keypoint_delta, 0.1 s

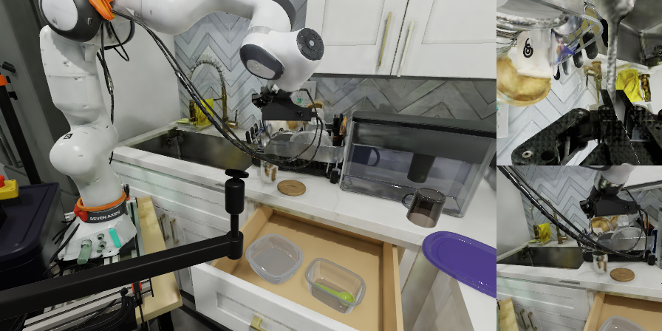R 58 164 819, -20 54 81, -98 -8 -19, 12. Camera 664, 0 42 91, 100 0 0

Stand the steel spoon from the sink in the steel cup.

R507524487489473514511478517
